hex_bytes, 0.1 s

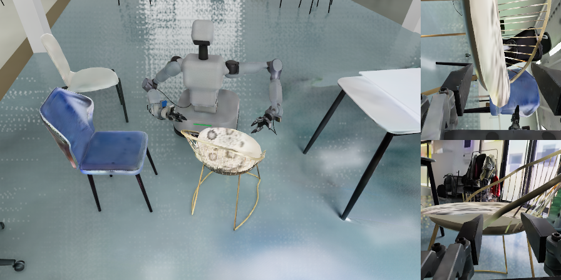R -167 1179 1619, 73 -16 -67, -69 -16 -71, 41. L 310 1231 1598, -70 3 -71, -9 -99 5, 60. Camera 1707, 1 64 77, 100 -2 0

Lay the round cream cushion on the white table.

8027FE80F8088088029A98037E78137E98067B6696
